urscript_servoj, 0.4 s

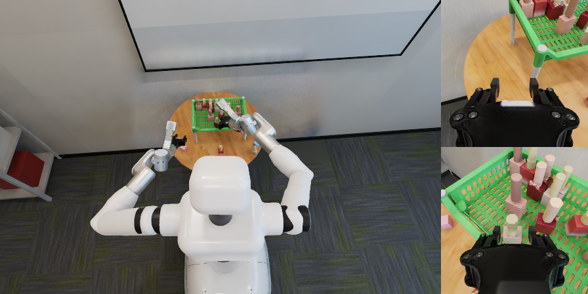R joints 54 20 -55 -74 45 45 7, 601 9 167, 54 53 -65, 71 -71 0, 40. L joints -11 53 28 -116 -63 34 27, 497 212 185, 80 -19 -56, -23 -97 0, 38. Camera -194 -13 1340, 48 1 -88, -1 -100 -2
servoj([0.9409, 0.3444, -0.9608, -1.2873, 0.7919, 0.7835, 0.1289]) # right
rq_move(109) # right
servoj([-0.1872, 0.9201, 0.4812, -2.0199, -1.1076, 0.5978, 0.4751]) # left
rq_move(116) # left

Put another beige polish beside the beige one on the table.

servoj([0.9452, 0.3125, -0.9809, -1.2281, 0.7750, 0.7473, 0.1420]) # right
rq_move(113) # right
rq_move(121) # left
